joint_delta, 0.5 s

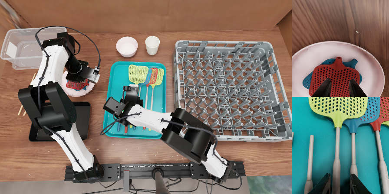R joints 59 128 84 -32 41 59, 335 86 30, 67 -14 -73, -12 -99 9, 20. L joints 10 127 108 -71 -1 116, 420 329 87, -2 0 -100, -96 27 2, 22. Camera 70 35 793, 33 0 -94, -2 -100 -1

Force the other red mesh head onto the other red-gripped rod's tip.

R534485517513520507500 L500500500500502500499
